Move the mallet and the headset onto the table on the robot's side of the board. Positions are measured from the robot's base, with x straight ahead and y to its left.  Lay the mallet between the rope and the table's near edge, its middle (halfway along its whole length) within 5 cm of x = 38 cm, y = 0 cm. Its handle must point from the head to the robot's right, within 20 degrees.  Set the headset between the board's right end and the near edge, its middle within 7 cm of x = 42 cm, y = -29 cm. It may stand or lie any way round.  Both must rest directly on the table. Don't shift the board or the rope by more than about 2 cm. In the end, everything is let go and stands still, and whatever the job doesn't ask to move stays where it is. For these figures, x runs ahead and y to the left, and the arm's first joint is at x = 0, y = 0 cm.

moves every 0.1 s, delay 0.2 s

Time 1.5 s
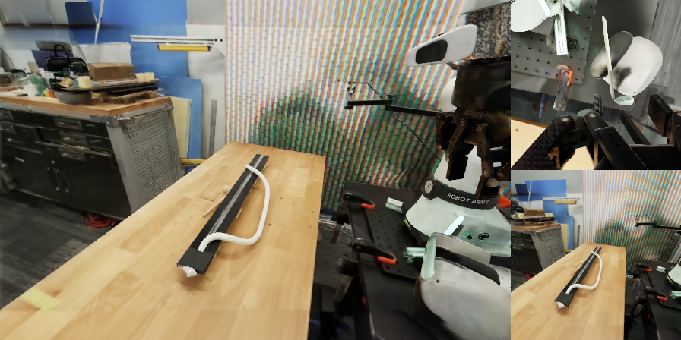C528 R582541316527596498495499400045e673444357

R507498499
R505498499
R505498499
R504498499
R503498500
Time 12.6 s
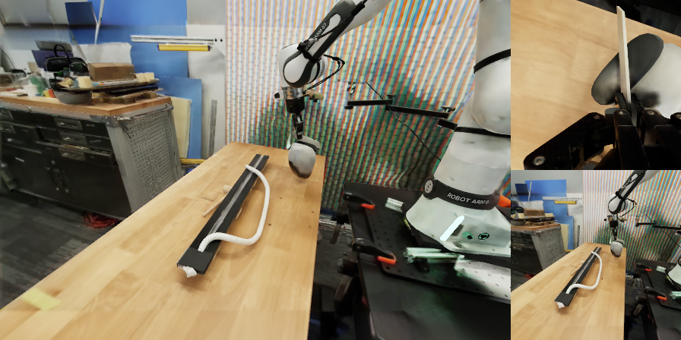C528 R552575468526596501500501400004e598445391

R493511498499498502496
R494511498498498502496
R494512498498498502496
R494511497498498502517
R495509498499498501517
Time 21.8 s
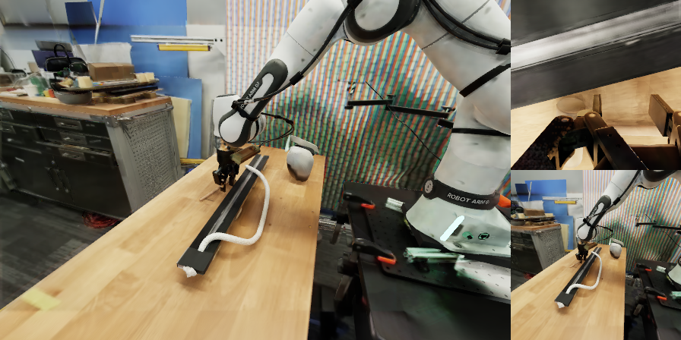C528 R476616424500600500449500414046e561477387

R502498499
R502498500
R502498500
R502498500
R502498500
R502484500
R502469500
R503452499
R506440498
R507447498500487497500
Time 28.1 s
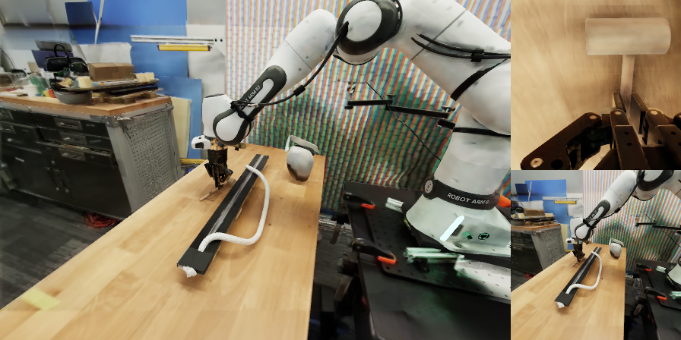C528 R468616427500600500582501443009e563484397

R505441497
R507450495498500497491
R508470493496500497491
R507487492496500498491
R506497492495501498491
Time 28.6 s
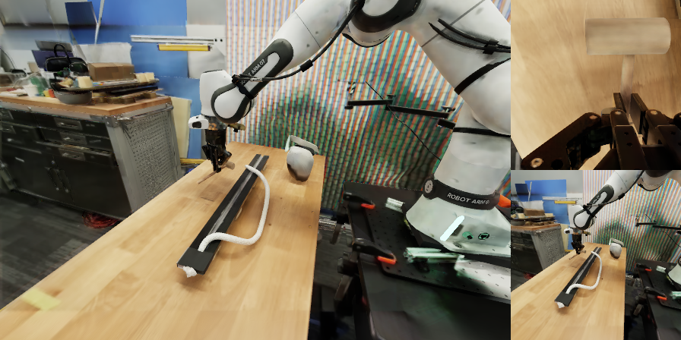C528 R467597429499600504582503443009e566475394

R505501492495501499491
R503500493495501499491
R501499494496501499491
R500498496496500499491
R500498497
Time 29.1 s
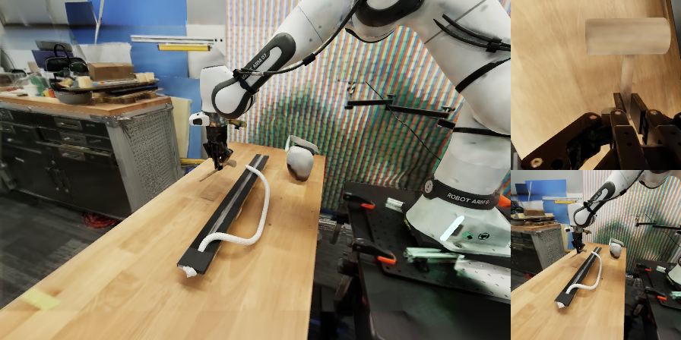C528 R468595427500600503582502443009e567472394

R499498499
R498498501
R497499502
R497500501
R498501501
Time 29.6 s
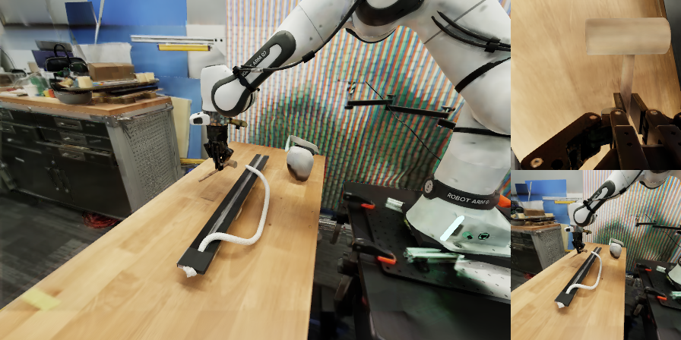C528 R469595426501600500582499442009e568472395

R498502500
R499502500
R499502500
R499502500
R507500495501510500491
R515497490501519500491
R531493482501536500491
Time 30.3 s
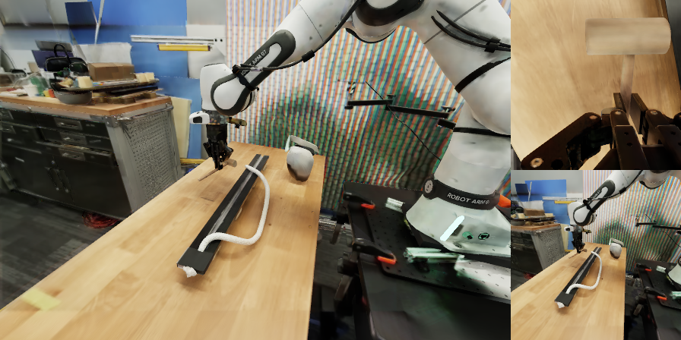C528 R469594426501600499582499443009e568472394

R545487475502548500491
R556482472503556500491
R563478469504560500491
R567479469504562500491
R569481468504563501491
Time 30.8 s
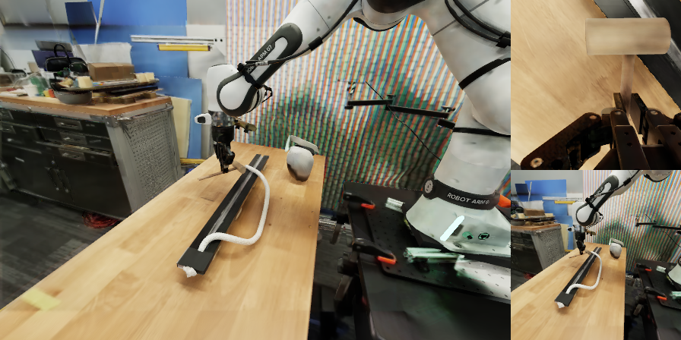C528 R477594419502600497548496412009e571465390

R570485468504563501491
R570487468504563501491
R569490468504564501491
R568492468503564502491
R567495467503564502491
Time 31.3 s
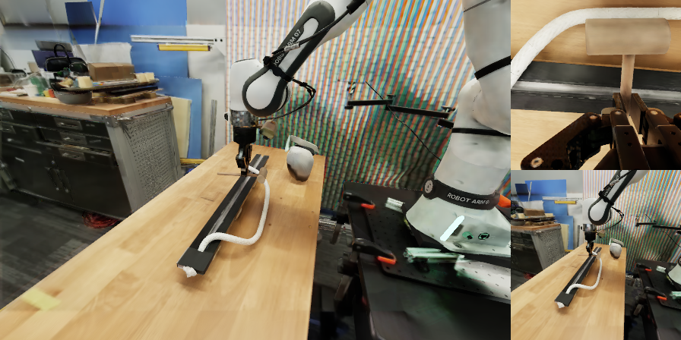C528 R496591408503600498474499404009e581451379

R566496467503563502491
R566498467503563502491
R565499467503563503491
R564502467503563503491
R563504467502563503491
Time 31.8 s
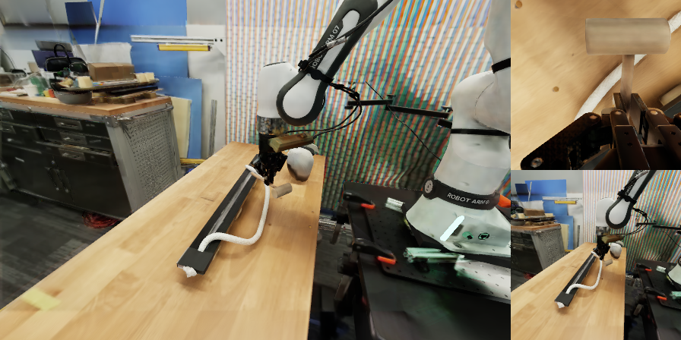C528 R517592397503600499414502449009e590442371

R553517472502554503491
R543530478502547503491
R529543487501533503491
R517552495501523503491
R508549500502514502491
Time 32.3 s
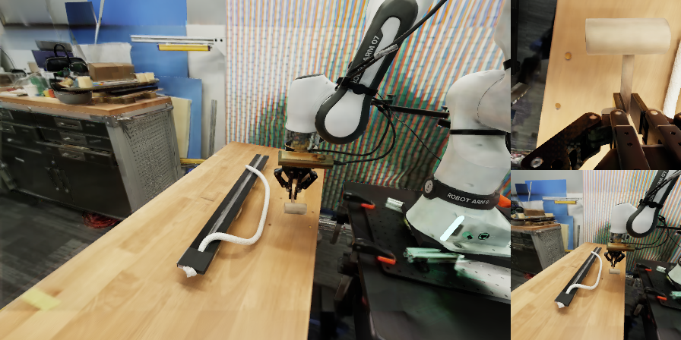C528 R535598386502600499401502514009e595440367

R504543503502509501491
R501533504502506501491
R497525504501504501491
R496516503501504502491
R496509503501503502491
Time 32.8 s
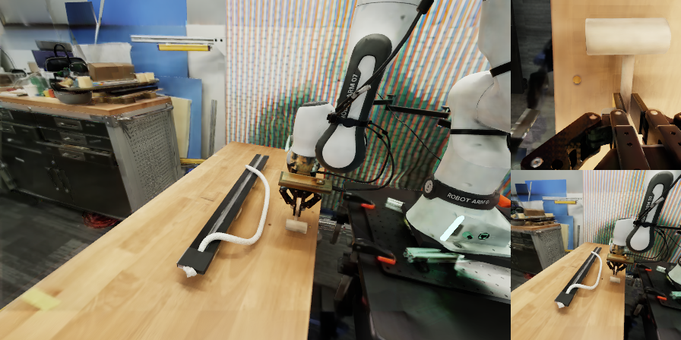C528 R539613385502600499404502528009e582447368

R497504503501503502491
R498501502501502502491
R499500502501502502491
R499500502501502502491
hold
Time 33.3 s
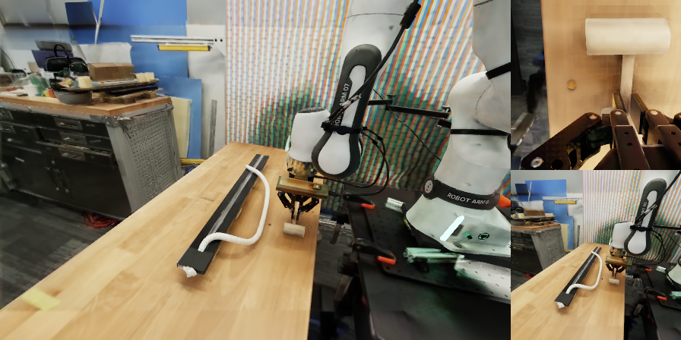C528 R538616385502600499404502529009e579450369

R502500501
R503500500
R503500499
R503499499
R503499499
